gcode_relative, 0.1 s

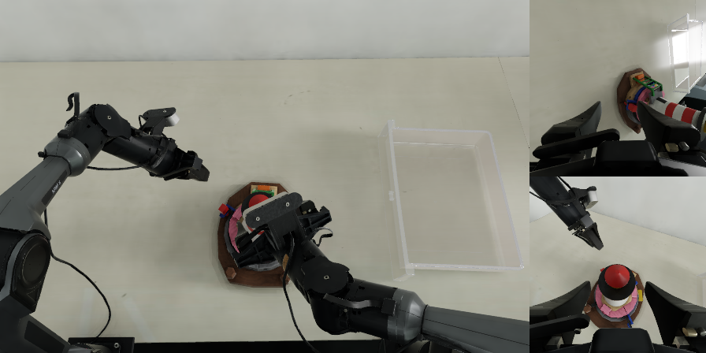R 228 -15 195, 69 34 -64, 45 -89 1, 87. L 345 131 125, 3 -53 -85, -31 -81 50, 57. Camera 9 -10 834, 42 -1 -91, -1 -100 0

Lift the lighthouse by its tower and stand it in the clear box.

T1 G91 G1 X0.0 Y0.0 Z0.0 A0.0 B0.0 C0.0 S87.9
T2 G91 G1 X0.0 Y0.0 Z0.0 A0.0 B0.0 C0.0 S57.3
